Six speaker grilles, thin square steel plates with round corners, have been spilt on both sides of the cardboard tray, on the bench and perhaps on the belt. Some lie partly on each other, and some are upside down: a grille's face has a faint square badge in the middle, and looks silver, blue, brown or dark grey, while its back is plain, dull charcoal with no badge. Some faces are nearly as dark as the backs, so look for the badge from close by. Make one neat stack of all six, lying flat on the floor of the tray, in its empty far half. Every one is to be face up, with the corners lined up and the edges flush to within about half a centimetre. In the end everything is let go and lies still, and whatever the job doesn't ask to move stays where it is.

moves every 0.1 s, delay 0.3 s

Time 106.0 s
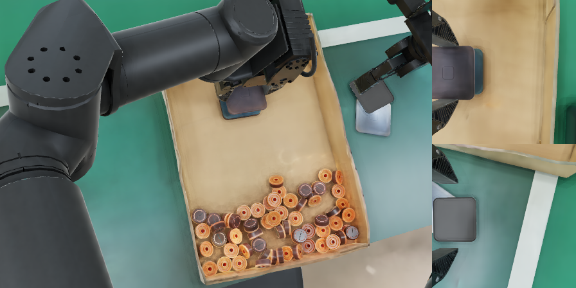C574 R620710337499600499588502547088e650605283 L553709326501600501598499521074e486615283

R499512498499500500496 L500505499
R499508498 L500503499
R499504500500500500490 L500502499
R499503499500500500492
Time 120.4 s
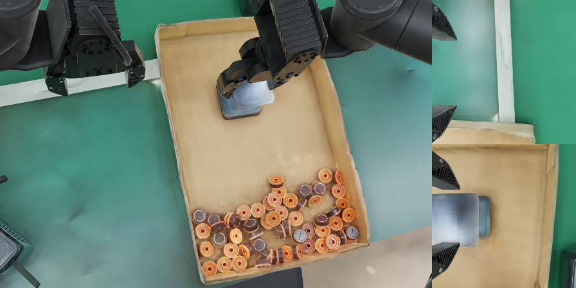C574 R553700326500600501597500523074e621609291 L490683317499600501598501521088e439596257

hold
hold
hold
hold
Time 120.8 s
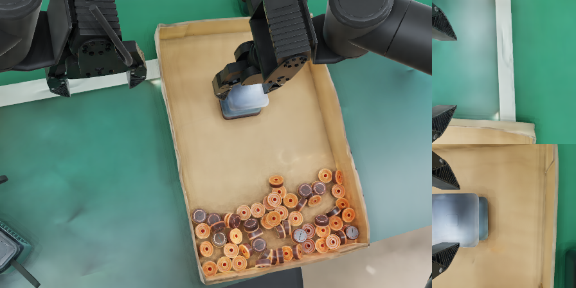C574 R553703325500600500598500521074e619611291 L490683316500600500598500521088e439596257

R500508500
R500516500
R501520499
R501519498
R501514499
R501510499
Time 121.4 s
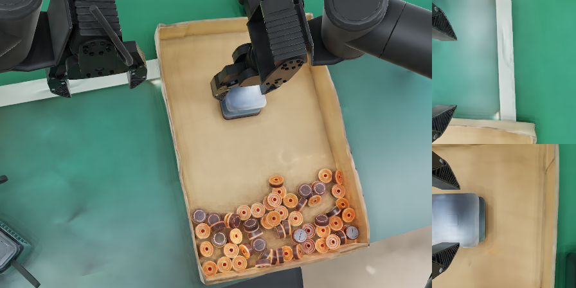C574 R552707326500600501598500521074e618612290 L490683316500600500598500521088e439596257

R501506499
R501503499
hold
hold
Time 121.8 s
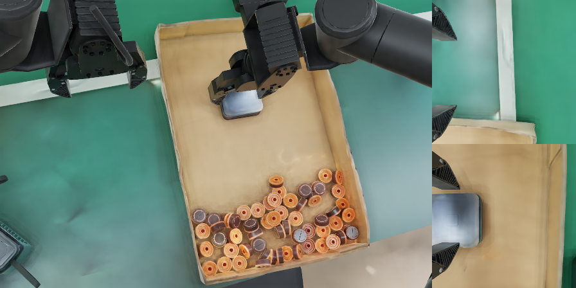C574 R552711325500600500598500521074e616613290 L490683316500600500598500521088e439596257

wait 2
R500501500500500500515
R500501500500500500515
R500501499500500500512
R500500500500500500506
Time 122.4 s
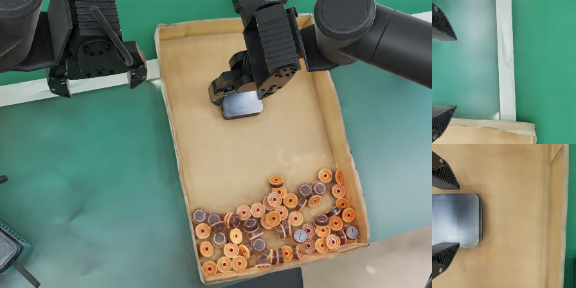C574 R552711325500600500598500521075e616614290 L490683316500600500598500521088e439596257

hold
hold
hold
hold
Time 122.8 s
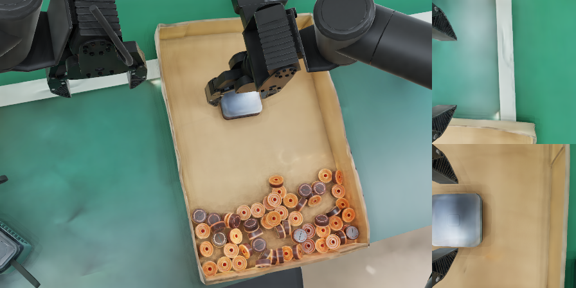C574 R552712325500600500598500521088e616613290 L490683316500600500598500521088e439596257

R500486500
R500471500
R499453503
R500443504
R499448504
R499458504
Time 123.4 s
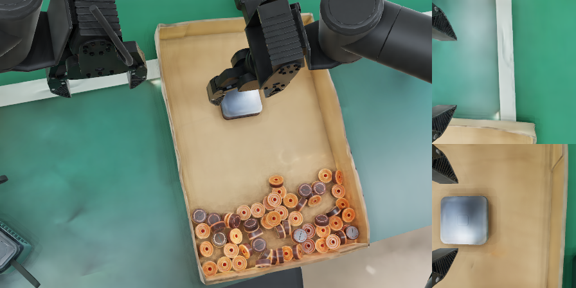C574 R553702324501600499598499521088e619610291 L490683316500600500598500521088e439596257

R500478503
R500492503
R501499501
hold
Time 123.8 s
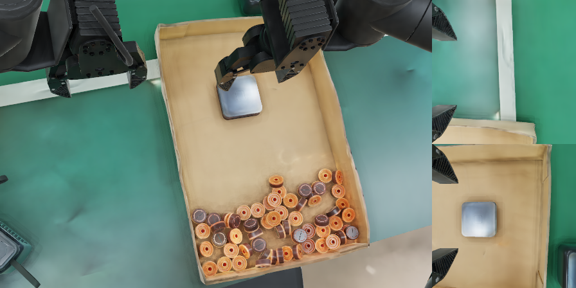C574 R552687325500600500598500521088e623605292 L490683316500600500598500521088e439596257

hold
hold
hold
hold
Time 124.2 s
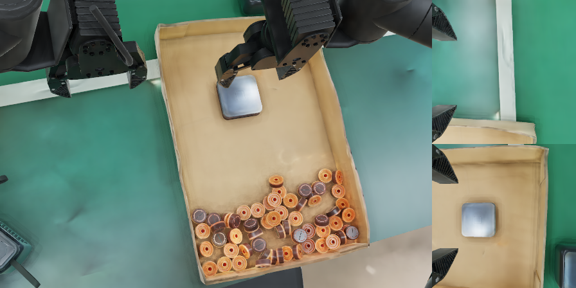C574 R552686325500600500598500521088e624604292 L490683316500600500598500521088e439596257

hold
hold
hold
hold
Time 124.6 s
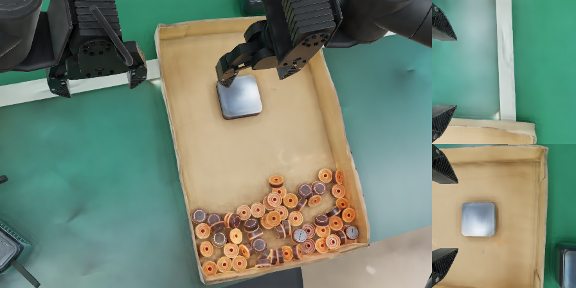C574 R552686325500600500598500521088e624604292 L490683316500600500598500521088e439596257

hold
hold
hold
hold
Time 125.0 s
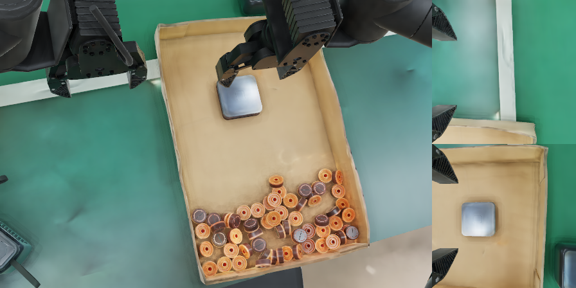C574 R552686325500600500598500521088e624604292 L490683316500600500598500521088e439596257

done
